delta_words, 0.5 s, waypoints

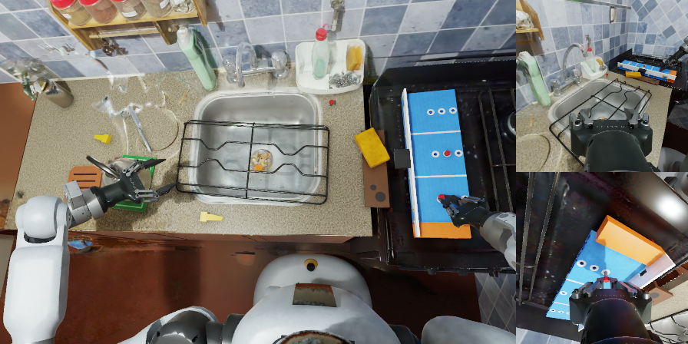R 372 928 163, -20 84 51, -88 7 -46, 14. L -356 759 227, 74 47 48, 55 0 -84, 76. Camera 1363, -15 95 27, 99 16 0

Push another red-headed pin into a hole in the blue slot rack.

R right 4 down 4 near 6 tipaway 6 tipleft 4 close 14 L left 1 up 1 tipaway 0 open 1
